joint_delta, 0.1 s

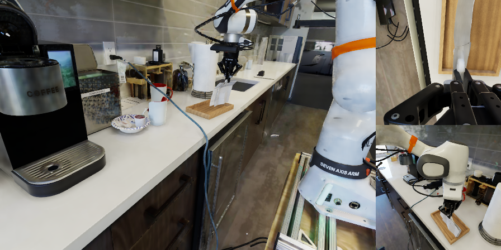R joints -9 15 -30 -108 9 122 52, 492 -370 167, -1 -1 -100, 100 -10 -1, 9. Camera 86 638 375, 48 -77 -41, -83 -55 6

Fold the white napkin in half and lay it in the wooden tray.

R529465502447486528533492
